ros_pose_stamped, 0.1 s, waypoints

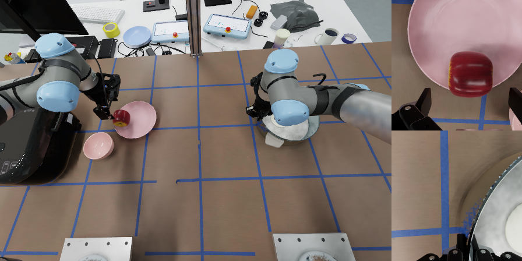R 558 -271 58, -1 -13 -99, 0 -99 13, 11. L 600 350 113, 0 0 -100, -100 -3 0, 88. Camera 224 -14 694, 41 3 -91, -3 -100 -5
right_pose: {position: {x: 0.5584, y: -0.2715, z: 0.0583}, orientation: {x: 0.998, y: 0.002, z: -0.003, w: 0.067}}
right_gripper: {position: 0.0107}
left_pose: {position: {x: 0.5995, y: 0.3504, z: 0.1126}, orientation: {x: -0.718, y: 0.696, z: 0.002, w: 0.000}}
left_gripper: {position: 0.0876}

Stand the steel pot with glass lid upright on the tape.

right_pose: {position: {x: 0.5581, y: -0.2715, z: 0.0585}, orientation: {x: 0.998, y: 0.001, z: -0.002, w: 0.067}}
right_gripper: {position: 0.0002}
left_pose: {position: {x: 0.5956, y: 0.3467, z: 0.0995}, orientation: {x: -0.707, y: 0.707, z: 0.001, w: 0.001}}
